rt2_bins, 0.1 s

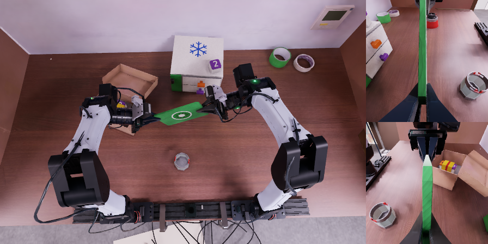R 334 -31 220, -9 92 -37, 100 10 0, 6. L 319 121 187, 8 -92 -40, -100 -9 0, 6. Camera 29 34 894, 36 -1 -93, -2 -100 0

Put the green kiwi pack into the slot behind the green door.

0 128 128 128 128 131 128 255 129 128 128 128 127 128 255
